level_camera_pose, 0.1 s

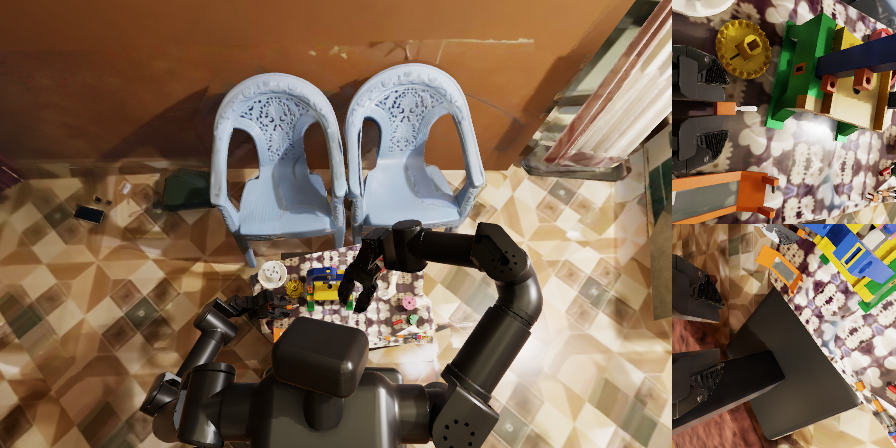R 35 1072 238, -25 83 -51, 82 -10 -57, 27. L -205 1368 293, 64 76 15, 23 -1 -97, 13. Camera 1405, -1 90 43, 100 1 0
R509768309475583449582490443027 L449842323564576515523499403013

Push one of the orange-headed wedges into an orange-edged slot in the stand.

R509768309475582449582490443028 L449839325563576512520499402000
